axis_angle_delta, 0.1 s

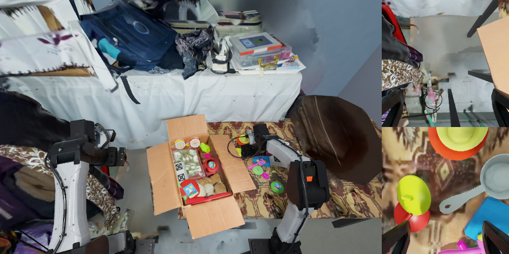R 440 -283 60, 36 5 -93, 10 -100 -1, 79. L 276 356 294, 45 0 -89, 0 -100 0, 98. Camera -67 44 882, 65 0 -76, -1 -100 0

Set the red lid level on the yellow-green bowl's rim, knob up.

right position: -0.7 0.1 0.3; rotation: -0.99 -0.05 0.10 0.6; gripper: 7.9
left position: 0.0 0.0 0.0
